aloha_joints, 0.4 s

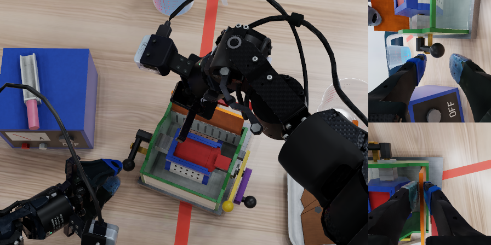R joints 60 9 -75 48 49 35 -53, 367 22 123, 9 34 -94, 97 -24 1, 4. L joints 5 -39 38 76 51 12 -19, 256 107 71, 66 -61 -44, -47 11 -87, 28. Camera 57 -20 913, 33 4 -94, 13 -99 0
[0.093, -0.682, 0.657, 1.330, 0.892, 0.211, -0.323, 0.31, 1.051, 0.163, -1.301, 0.830, 0.863, 0.615, -0.929, 0.05]

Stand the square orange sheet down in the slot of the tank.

[0.093, -0.682, 0.657, 1.330, 0.892, 0.211, -0.323, 0.31, 1.016, 0.132, -1.266, 0.762, 0.786, 0.653, -0.881, 0.00]
